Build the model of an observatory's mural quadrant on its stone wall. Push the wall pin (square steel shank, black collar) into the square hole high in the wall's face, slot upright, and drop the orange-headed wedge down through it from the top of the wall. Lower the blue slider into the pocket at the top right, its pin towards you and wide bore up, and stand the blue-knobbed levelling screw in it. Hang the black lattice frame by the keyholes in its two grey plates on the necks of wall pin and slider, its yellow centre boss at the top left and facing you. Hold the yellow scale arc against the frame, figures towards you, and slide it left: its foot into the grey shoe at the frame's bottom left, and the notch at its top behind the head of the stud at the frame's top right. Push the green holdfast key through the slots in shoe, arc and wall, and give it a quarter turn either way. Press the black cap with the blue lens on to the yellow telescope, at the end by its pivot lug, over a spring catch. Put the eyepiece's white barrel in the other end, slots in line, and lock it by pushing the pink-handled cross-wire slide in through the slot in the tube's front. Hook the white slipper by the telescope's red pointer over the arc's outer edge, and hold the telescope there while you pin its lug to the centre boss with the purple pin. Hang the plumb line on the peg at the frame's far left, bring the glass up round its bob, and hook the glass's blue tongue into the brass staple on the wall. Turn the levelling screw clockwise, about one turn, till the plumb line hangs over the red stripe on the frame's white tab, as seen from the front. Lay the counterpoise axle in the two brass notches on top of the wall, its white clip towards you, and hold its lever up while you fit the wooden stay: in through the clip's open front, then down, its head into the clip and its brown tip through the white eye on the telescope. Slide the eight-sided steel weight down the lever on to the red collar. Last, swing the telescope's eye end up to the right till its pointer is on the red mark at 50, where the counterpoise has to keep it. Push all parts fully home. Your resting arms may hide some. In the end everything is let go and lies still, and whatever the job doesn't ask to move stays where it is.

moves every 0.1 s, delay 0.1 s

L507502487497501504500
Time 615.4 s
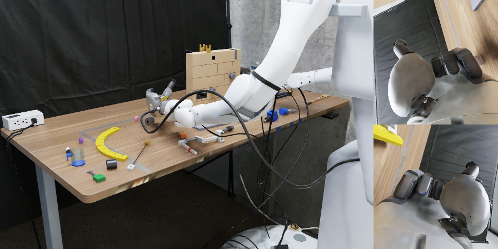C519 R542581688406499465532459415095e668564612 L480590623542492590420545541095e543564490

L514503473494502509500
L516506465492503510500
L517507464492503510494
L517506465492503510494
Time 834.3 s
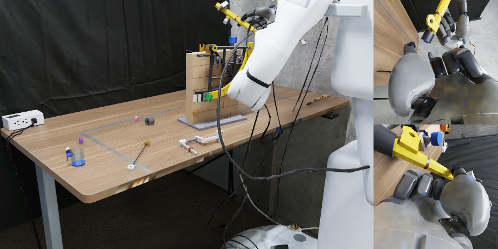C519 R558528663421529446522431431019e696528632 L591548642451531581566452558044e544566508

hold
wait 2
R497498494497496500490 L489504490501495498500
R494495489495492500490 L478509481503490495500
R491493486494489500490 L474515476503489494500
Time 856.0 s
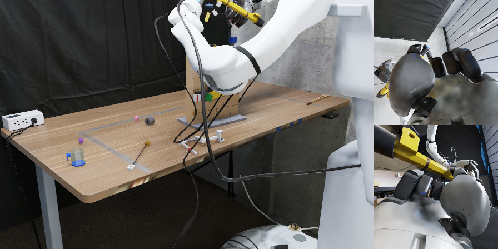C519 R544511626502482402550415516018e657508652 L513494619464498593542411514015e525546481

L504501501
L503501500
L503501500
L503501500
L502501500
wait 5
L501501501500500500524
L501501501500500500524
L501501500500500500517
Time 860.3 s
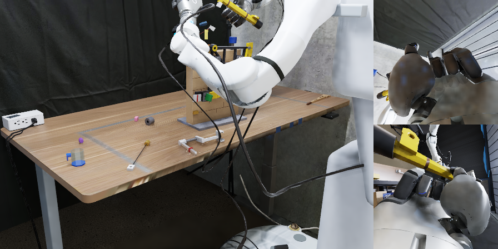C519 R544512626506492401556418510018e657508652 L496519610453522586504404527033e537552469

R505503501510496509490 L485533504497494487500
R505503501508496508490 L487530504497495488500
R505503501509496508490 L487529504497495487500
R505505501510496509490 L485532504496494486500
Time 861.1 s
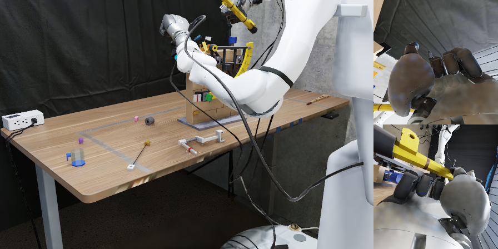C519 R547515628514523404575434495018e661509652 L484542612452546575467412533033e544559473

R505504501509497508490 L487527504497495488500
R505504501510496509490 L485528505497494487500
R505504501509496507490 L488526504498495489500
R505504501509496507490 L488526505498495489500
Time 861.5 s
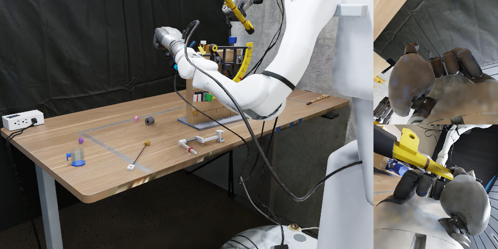C519 R548516629515537408582444490018e662510651 L478553614455557569451420534033e547562477

R505504502510496509490 L485530505497494487500
R505503501508497508490 L487527504497495488500
R505504501509497508490e508496500 L488526504497495488500
R505505502511496509490e508495500 L485528505497494487500
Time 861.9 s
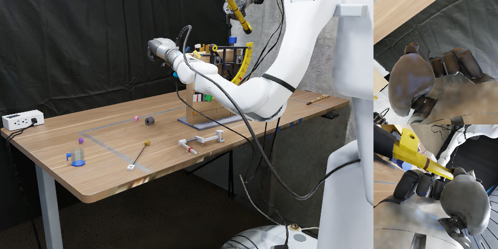C519 R550518629514551415589456488018e664510651 L473564615461567563435431533033e548565481

R503504503509497508490 L487526505498494489500
R503503502509497508490 L487525505498494489500
R503505503510497509490 L486529505497494487500
R503504502509498508490 L487525505497495488500
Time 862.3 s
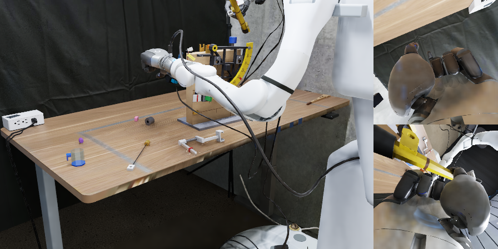C519 R551519630511564424594470487018e666509651 L467576616468576556421445529033e549567488

R503504502509498508490 L487525505498495489500
R504504503510497510490 L485528505498494487500
R503503502509497509490 L487526505497495488500
R503504502509497508490 L487524506497495489500
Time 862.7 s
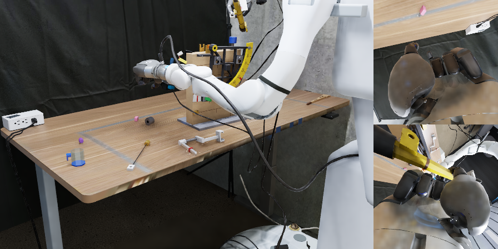C519 R552521631505575434598483488018e668510651 L461588617477583551411461525033e548568495

R503504502510497509490 L485526506498494488500
R503503503509497508490 L487524505498495489500
R504503503509497508490 L486524506497495488496
R503503503509497509490 L485524506497495488500
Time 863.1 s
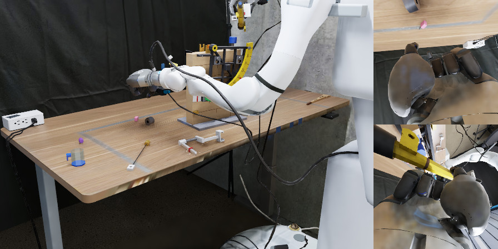C519 R554522632498584445600496492018e669511650 L455599618488588546404477519033e546567503

R503503503508498508490 L487522506498495490500
R502502501505499505490 L492511505499497494500
R502501501504499504490 L494509504499498495500
R501501501504498504490 L493510504499498494500
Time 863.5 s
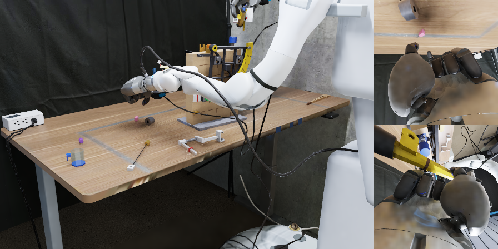C519 R555523632492588453600506495018e671511650 L451605619495590543402488514032e544565509

R501502501504499504490 L493512503499497494500
R501501501503499503490 L494508503499497496500
R502501500503499503490 L495506503500498497500
R501501501503499502490 L496505503500499497500
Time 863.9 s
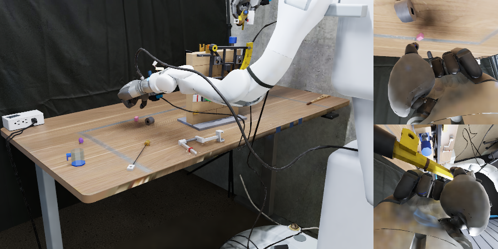C519 R555523633489590458599510497018e672511649 L449610620500591542401495511032e542564513

R501501501502500502490 L496505502499499497500
R501500501502500502490 L496505502499499497500
R501500501502499503490 L496505502500498497500
L498503502
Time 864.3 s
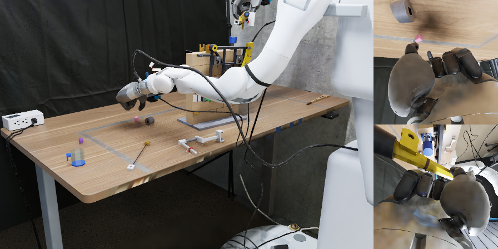C519 R556524633487591461599514499018e672511649 L447612620503591541400499509032e541562516

hold
hold
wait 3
L501509506500502500500
L502518512
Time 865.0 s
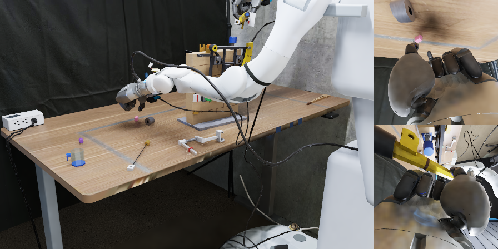C519 R555524633486591461599514498018e672512649 L447614622503591541400499509032e540562518

L503515509500502500500
L504512509
L502512509501502501500
L503509507
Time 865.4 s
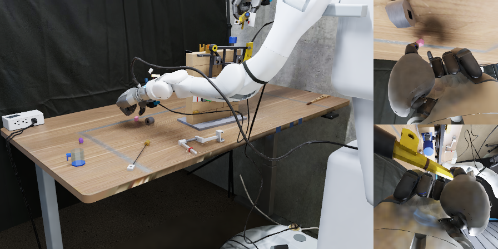C519 R555524633486591461599514498018e672512649 L447619625504591542401499511032e540560521

L503508505
L501508506
L502508506
L502506505
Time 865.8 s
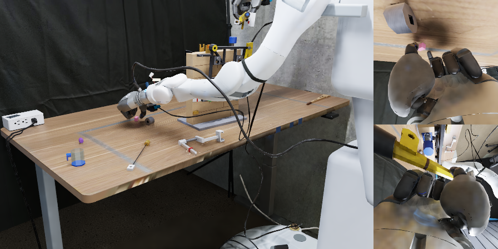C519 R555524633486591461599514498018e672512649 L448623626504591542401499512032e539559523

L502505504
L502506504
L502506504
L502503503
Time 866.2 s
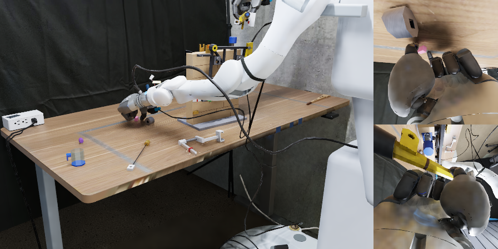C519 R555524633486591461599514498018e672512649 L448625627504591542401499512032e539559525

L502501502
L501500504500501500482
L501500506500501500482
L501500504499500500482
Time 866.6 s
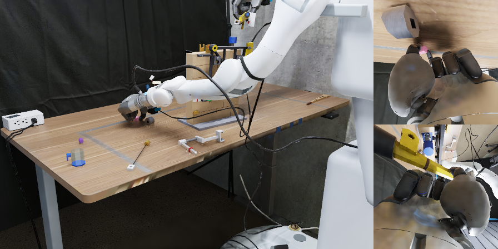C519 R555524633486591461599514498018e672512649 L448625628504591542401499512011e538558526

L501500503500500500488
L502500502500501500493
L501500501500501500493
L501500501500500500493
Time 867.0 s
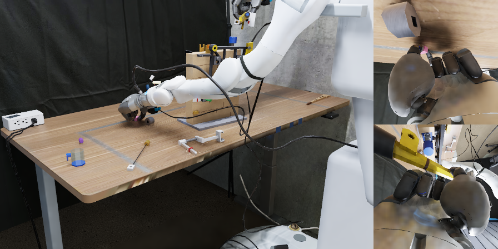C519 R555524633486591461599514498018e672512649 L448625629504591542401499512010e538558527

hold
hold
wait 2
L501486501
L501473500
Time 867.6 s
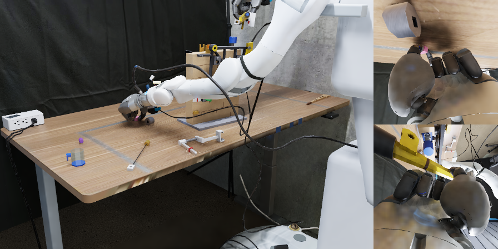C519 R555524633486591461599514498018e672512649 L449623629505591542401500512010e538558525

L503463499500503501493
L506463497500505500493
L512457497500508500493
L518451497501511500493
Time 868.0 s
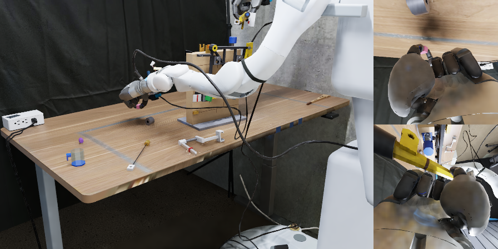C519 R555524633486591461599514498018e672512649 L453608630509591541402500520010e538560520

L521448499501513500493
L523450500500513500493
L526451504499513500493
L528452506499514500493
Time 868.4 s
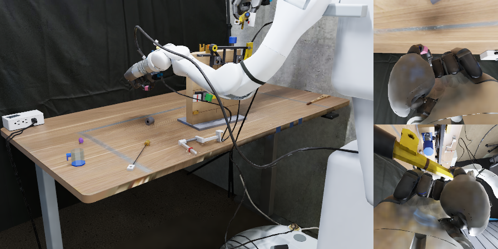C519 R555524633486591461599514498018e672512649 L465586631519591537409502541010e534559513

L530452509500515500493
L530452511500515501493
L532454511500515502493e484487500
L535456512501516502493e484486501
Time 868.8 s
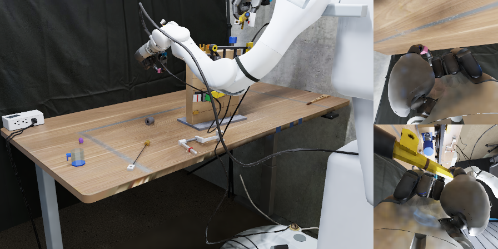C519 R555524633486591461599514498018e672512649 L477570635526591533418503558010e530556513

L539460510501517503493
L540462508502517503493
L542463503502517503493
L543465498501518503493
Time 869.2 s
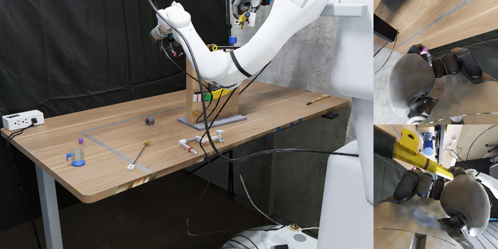C519 R555524633486591461599514498018e672512649 L495555638531591528435499576010e526551514

L542465491500518504493
L540464486499518504493
L538463482498518503493
L535461481497517503493
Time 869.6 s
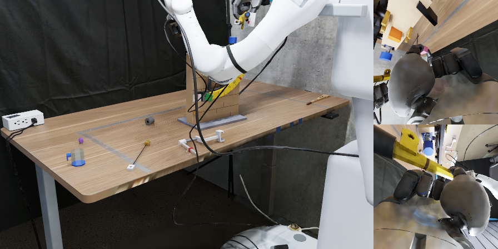C519 R555524633486591461599514498018e672512649 L514542633535592516458500591010e521546515

L532459479496517504493e474467500
L532458478495517504493e471460499
L529461476493517504493
L531461477493517504493
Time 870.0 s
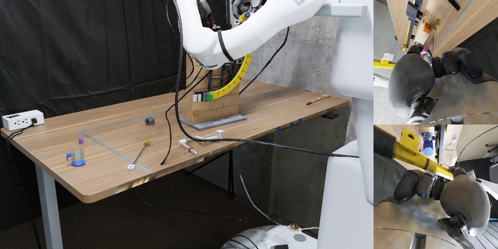C519 R555524633486591461599514498018e672512649 L528527623534594500483506598010e513534517

L531459478493517503493e481455511
L533457479493517503493e477441502
L514475487495508503493
L500491497499501503493
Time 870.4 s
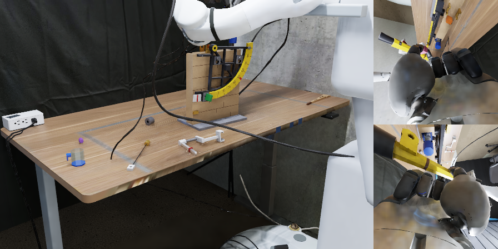C519 R555524633486591461599514498018e672512649 L540513615529594485503515599010e507520520

L497500500
hold
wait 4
L499503492502497500493
L499506485503496500493
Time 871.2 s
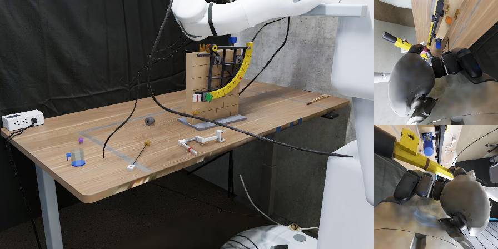C519 R555524633486591461599514498018e672512649 L539513614529595487501514599010e506517517

L499507485502496501493e495497467
L500506488502497500493e495490466
L498507488501497501493
L499507489501497501493
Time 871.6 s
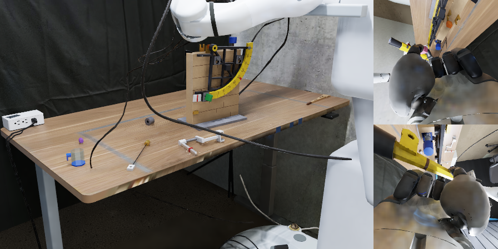C519 R555524633486591461599514498018e672512649 L539515609529595491496510599010e505516506

L500505491e499492477
L500503494e498488480
L500504494500499501493
L504503494
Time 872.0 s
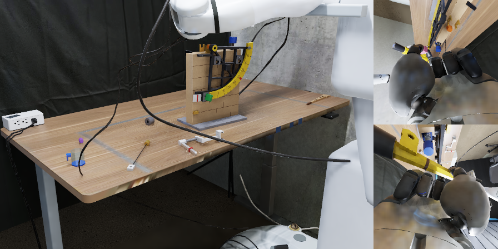C519 R555524633486591461599514498018e672512649 L539516606529596493494509599010e504514499

L505504494
L504502496e500492489
L502501498e499492492
hold
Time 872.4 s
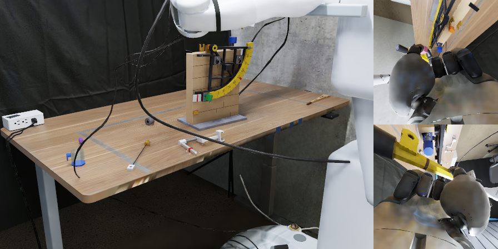C519 R555524633486591461599514498018e672512649 L540517605529596493494509599010e504512496

hold
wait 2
L503501499
L506501499
L505500499
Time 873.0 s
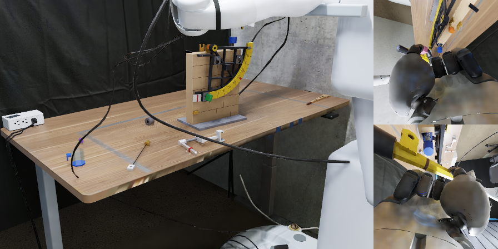C519 R555524633486591461599514498018e672512649 L541517605528596493494509599010e504511495

L503499499
L502501500e500494495
L501503501e500494494
L501502499
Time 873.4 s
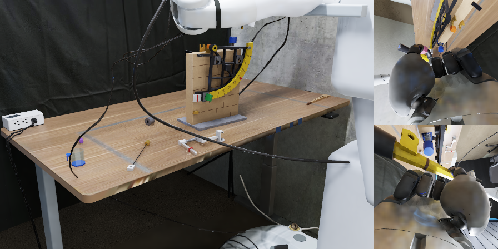C519 R555524633486591461599514498018e672512649 L542517605529596493494509599010e504510494

L502499497
L502499499
L501499503
L501500501
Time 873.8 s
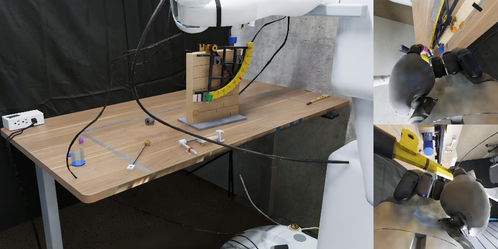C519 R555524633486591461599514498018e672512649 L543517605528596493494509599010e504510494

L502501498
L502500499
L502498501
L502499501e499495498
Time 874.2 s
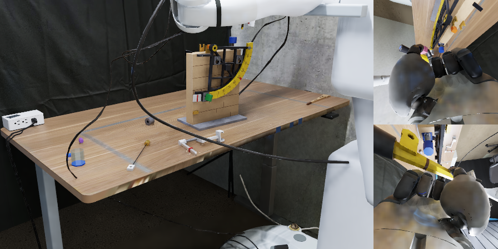C519 R555524633486591461599514498018e672512649 L543517604529596493494509599010e504509493

L502501500e500495496
L503501499
L504501499
L503500500
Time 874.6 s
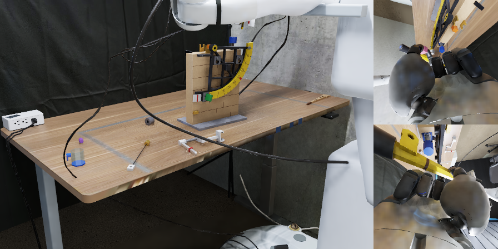C519 R555524633486591461599514499018e672512649 L544518604529596493494509599010e504508493

hold
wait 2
L504500500
L507501499
L508501499
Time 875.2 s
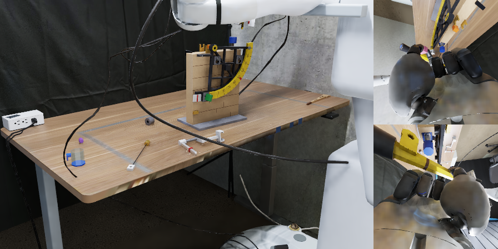C519 R555524633486591461599514499018e672512649 L545518604529596493494509599010e504508493

L508501499
L507501499
L507501499
L503500500
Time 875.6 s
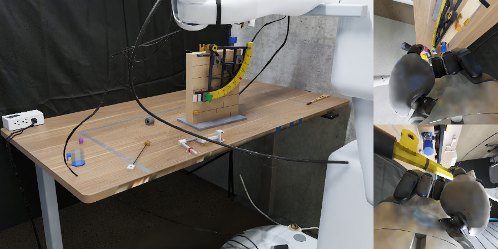C519 R555524633486591461599514499018e672512649 L548518604528596493494509599010e504508493

L499500500
hold
hold
hold
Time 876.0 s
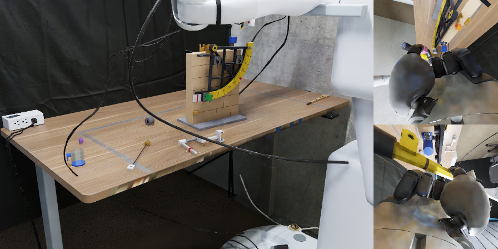C519 R555524633486591461599514498018e672512649 L548518604528596493494509599010e504508493

hold
L500500500500499500524
L500500500500499500524
L500500499500500500515
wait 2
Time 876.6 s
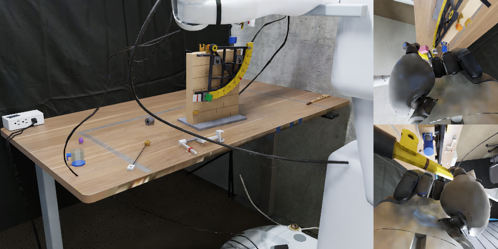C519 R555524633486591461599514498018e672512649 L548518604529596493494509599028e504508493

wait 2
L495487502
L491475503
L488466505
L488465505
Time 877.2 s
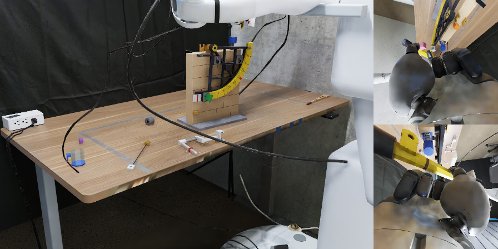C519 R555524633486591461599514498018e672512649 L545511605529595493494510599028e503506496

L493477504
L499491502e499491501
Le500495498
hold
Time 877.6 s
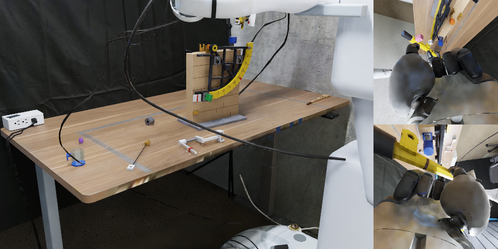C519 R555524633486591461599514498018e672512649 L543505606529595493494509599028e503503498

hold
hold
R499500496507498503490
R498499492514496507490
R497495489517494510490
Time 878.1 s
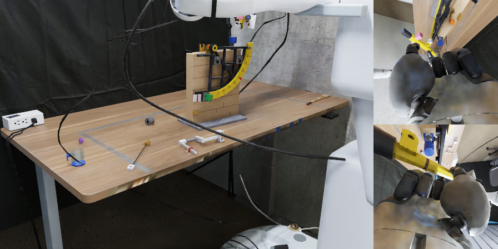C519 R555525632484594469598518503018e672511649 L543505606529596493494509599028e503502498

R498494489517494511490
R498496488516494511490 Le500493496
R498498487515494511490 Le500492495
R498502484514492511490
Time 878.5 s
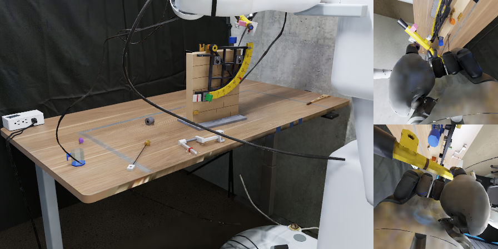C519 R554524627471595490594530517018e673511649 L543505606529596493494509599028e503501497

R499503481513491511490
R498507478512491512490
R498510475511490513490
R497515472510488512490
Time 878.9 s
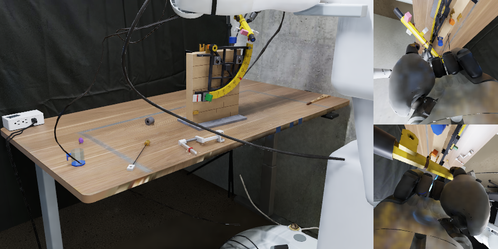C519 R553527620456590503584541535018e673514648 L543505606529596493494509599028e503501497

R496518471510487512490e490526495
R493520471510487511490e486530494
R491521470509488511490 Le500493496
R494511481505493507490 Le500493496
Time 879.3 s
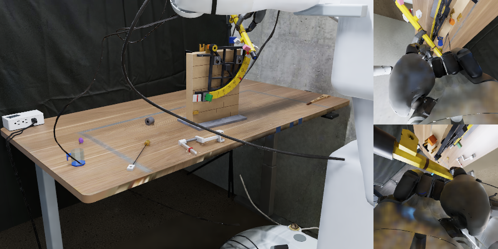C519 R550535609441580508569545556018e669523646 L543505606529595493494509599028e503500497

R494511482506492506490
R489515481511490509490
R487516476512489510490
R486512478513490510490e483510497
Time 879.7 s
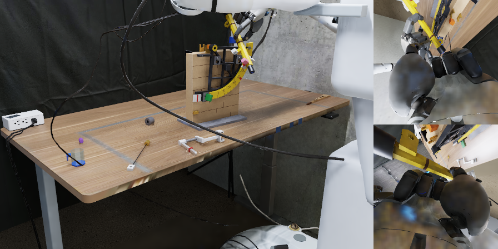C519 R546542601431571511555542572018e663530644 L543505606529596493494509599028e503499496

R487505483513490510490e486502500
R488502485514491510490
R488495488514491511490
R490491489514491512490e493492504
